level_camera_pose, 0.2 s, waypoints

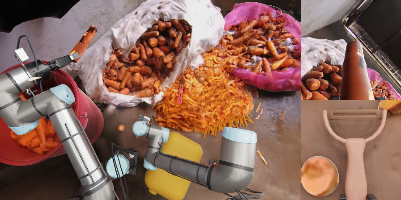R -61 1192 87, 0 100 0, 89 0 -46, 24. L -302 605 339, 66 37 65, 66 -70 -27, 42. Camera 1226, -1 97 26, 100 1 0
R485798272500600500589500454024 L424651335566537565566430473042

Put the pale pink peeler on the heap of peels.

R484793272500600500589500454000 L424651335566537565566430473002
